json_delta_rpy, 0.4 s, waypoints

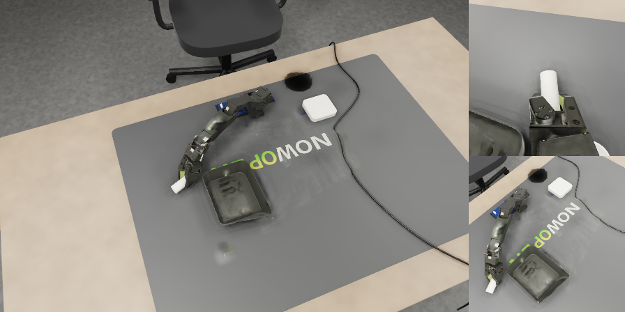R 133 -233 17, 31 -58 -75, -94 -30 -16, 21. Camera 546 -269 763, -50 19 -85, 36 93 0

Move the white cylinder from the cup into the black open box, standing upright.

{"arm": {"position": {"x": -3.3, "y": 8.2, "z": 33.9}, "rotation": {"roll": -1.7, "pitch": -4.6, "yaw": -3.2}, "grip": 0.00}}
